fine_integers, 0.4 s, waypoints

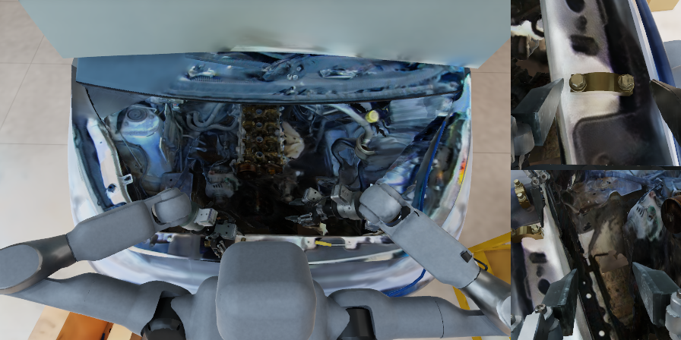R 314 -94 1038, 18 68 -71, 97 -25 0, 48. L 223 63 953, -14 -60 -79, -98 21 2, 71. Camera -32 22 1986, 46 0 -89, 1 -100 1
31377,-9398,103814,-20032,-15606,-8311,4829,22254,6325,95346,16192,-19887,5382,7138

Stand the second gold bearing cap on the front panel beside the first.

31372,-9395,103811,-20028,-15598,-8309,4932,23141,8958,102488,16230,-19916,5506,7182
